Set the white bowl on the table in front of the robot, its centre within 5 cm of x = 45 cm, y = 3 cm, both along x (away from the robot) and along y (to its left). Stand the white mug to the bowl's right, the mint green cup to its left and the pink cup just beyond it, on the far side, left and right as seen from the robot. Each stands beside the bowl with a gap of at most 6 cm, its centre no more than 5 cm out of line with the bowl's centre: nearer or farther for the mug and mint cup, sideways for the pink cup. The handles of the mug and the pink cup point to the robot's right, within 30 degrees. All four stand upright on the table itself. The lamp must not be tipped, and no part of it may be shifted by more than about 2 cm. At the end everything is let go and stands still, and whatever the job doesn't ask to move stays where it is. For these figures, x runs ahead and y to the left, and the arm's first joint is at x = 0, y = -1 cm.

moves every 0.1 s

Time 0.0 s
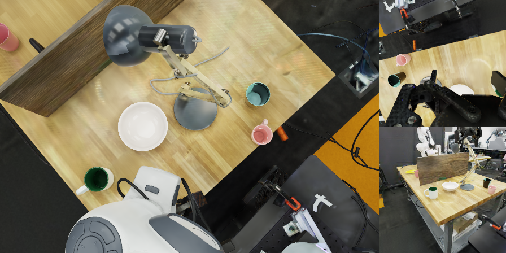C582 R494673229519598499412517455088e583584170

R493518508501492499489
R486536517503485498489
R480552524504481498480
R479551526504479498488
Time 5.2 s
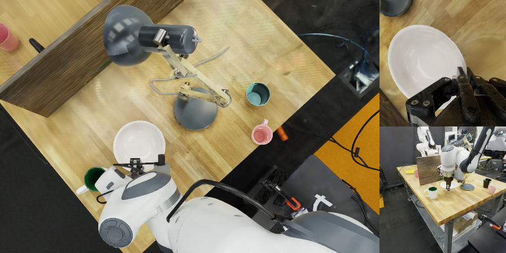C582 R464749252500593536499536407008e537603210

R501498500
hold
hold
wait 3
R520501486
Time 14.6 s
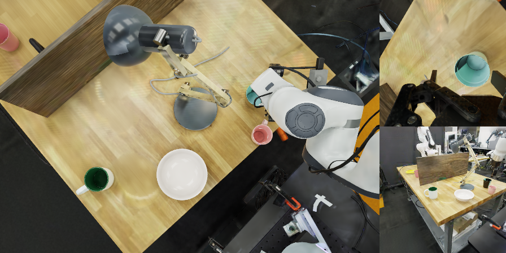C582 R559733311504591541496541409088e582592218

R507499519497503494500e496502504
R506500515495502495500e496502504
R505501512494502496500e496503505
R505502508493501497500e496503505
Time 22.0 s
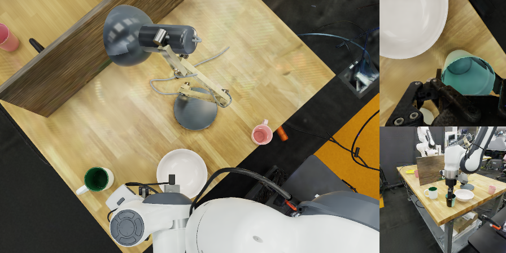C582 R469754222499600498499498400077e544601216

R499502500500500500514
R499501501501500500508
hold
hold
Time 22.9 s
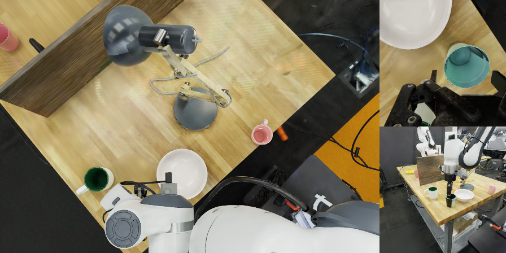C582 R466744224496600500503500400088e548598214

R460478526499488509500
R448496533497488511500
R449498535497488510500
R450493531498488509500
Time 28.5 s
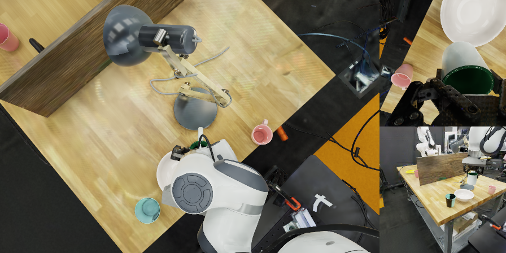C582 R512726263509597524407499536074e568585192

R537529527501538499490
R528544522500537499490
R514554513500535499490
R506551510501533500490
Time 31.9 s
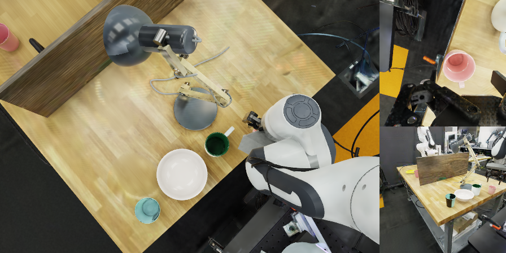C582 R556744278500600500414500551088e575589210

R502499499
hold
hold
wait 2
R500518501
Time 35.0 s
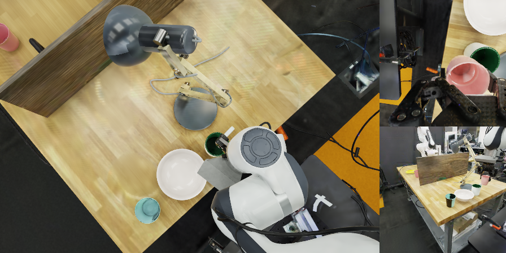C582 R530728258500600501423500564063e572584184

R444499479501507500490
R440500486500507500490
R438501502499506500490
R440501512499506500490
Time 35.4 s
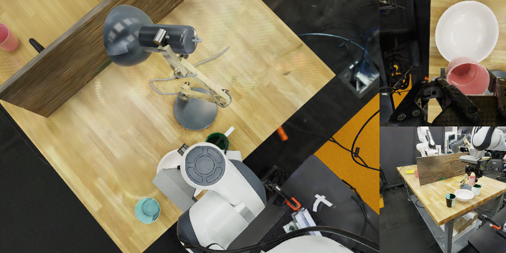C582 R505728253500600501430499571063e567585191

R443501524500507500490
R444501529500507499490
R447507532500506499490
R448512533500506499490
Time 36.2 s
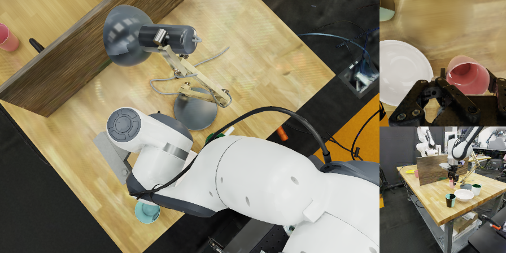C582 R470746271501600500444501583063e549606227

R496538505501504500490
R498525503
R498510502
R499506502
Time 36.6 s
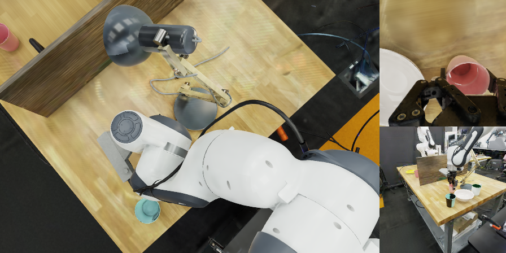C582 R469757272501600500447500585063e544613232

R500505501501500500517
R500504501501500500517
R499503500500500500517
R499502501500500500511
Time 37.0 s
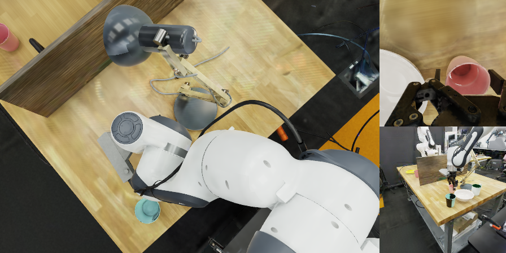C582 R469758272500600501447500585079e544613232

R500502501
R500502500
hold
hold
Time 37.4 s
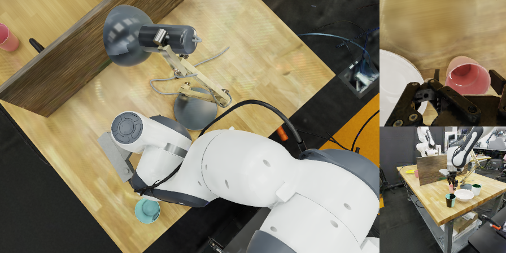C582 R469758272501600501447500585080e544613231

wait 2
R500481500
R500462501
R502443499500500500508
R503441497499500500508
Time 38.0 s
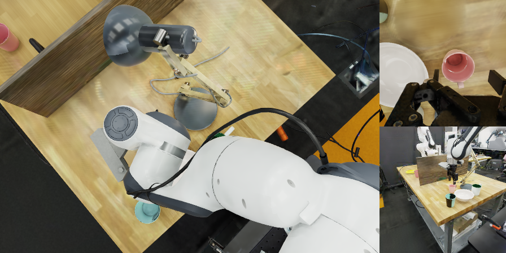C582 R469745273500600502447499585081e548606227

R502446496499500500506
R502449497
R502468497
R502487498
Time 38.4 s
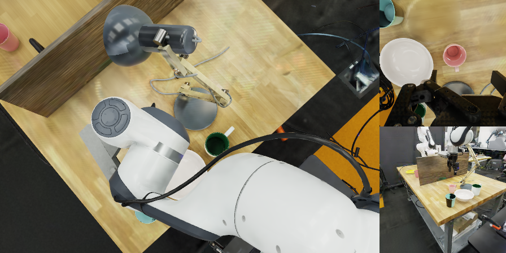C582 R469724273500600501447499585087e554597217

hold
hold
hold
hold
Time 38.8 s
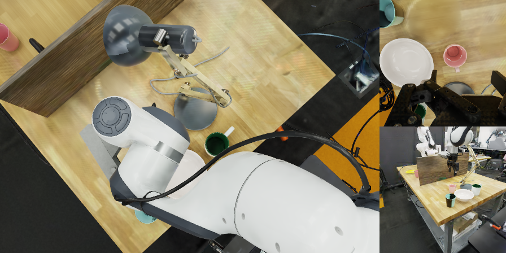C582 R469724273500600501447499585087e554597218

hold
hold
hold
hold
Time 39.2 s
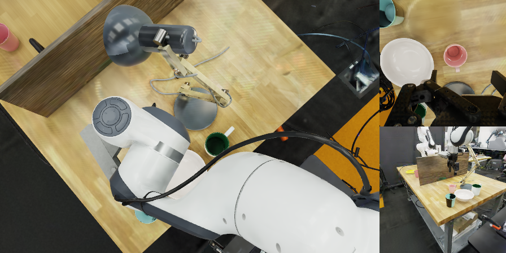C582 R469724273500600501447499585087e554597217

hold
hold
hold
hold
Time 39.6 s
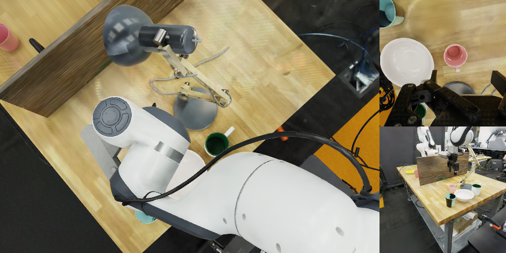C582 R469724273500600501447499585087e554597217

hold
hold
hold
hold
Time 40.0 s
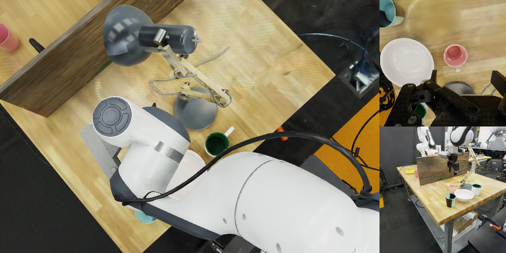C582 R469724273500600501447499585087e554597217

done
